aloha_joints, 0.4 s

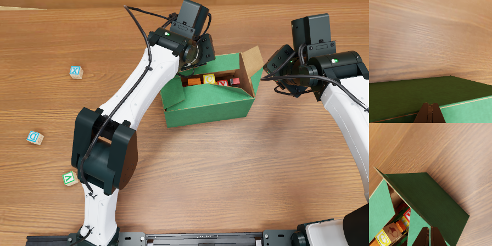R joints 9 92 83 -51 -3 53, 395 -177 214, 47 13 -87, -57 -71 -41, 0. L joints -26 124 108 -43 5 -38, 483 -6 152, 43 -32 -85, 8 -92 39, 0. Camera 37 37 882, 33 1 -94, -2 -100 -1
[-0.452, 2.156, 1.883, -0.748, 0.089, -0.656, 0.00, 0.166, 1.608, 1.442, -0.897, -0.060, 0.916, 0.00]

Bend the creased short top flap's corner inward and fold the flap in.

[-0.457, 2.163, 1.869, -0.755, 0.090, -0.653, 0.00, -0.042, 1.798, 1.632, -0.999, -0.417, 0.353, 0.00]
